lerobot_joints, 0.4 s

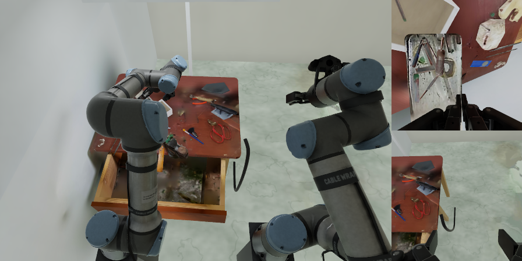R joints -73 -53 -112 -77 82 17, 374 -368 439, 50 0 -87, -2 -100 -2, 88. L joints -96 -125 -83 -74 135 101, 650 299 140, -8 72 -69, -92 22 34, 5. Camera -171 -31 1068, 56 3 -83, 3 -100 -2
{"right_j1.pos": -72.7, "right_j2.pos": -52.9, "right_j3.pos": -111.5, "right_j4.pos": -76.8, "right_j5.pos": 81.7, "right_j6.pos": 16.7, "right_grip.pos": 100, "left_j1.pos": -95.6, "left_j2.pos": -124.6, "left_j3.pos": -82.9, "left_j4.pos": -74.5, "left_j5.pos": 134.9, "left_j6.pos": 100.7, "left_grip.pos": 6}

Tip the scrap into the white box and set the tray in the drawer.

{"right_j1.pos": -72.7, "right_j2.pos": -52.9, "right_j3.pos": -111.5, "right_j4.pos": -76.8, "right_j5.pos": 81.7, "right_j6.pos": 16.7, "right_grip.pos": 100, "left_j1.pos": -101.8, "left_j2.pos": -130.7, "left_j3.pos": -75.8, "left_j4.pos": -92.8, "left_j5.pos": 148.5, "left_j6.pos": 83.0, "left_grip.pos": 0}
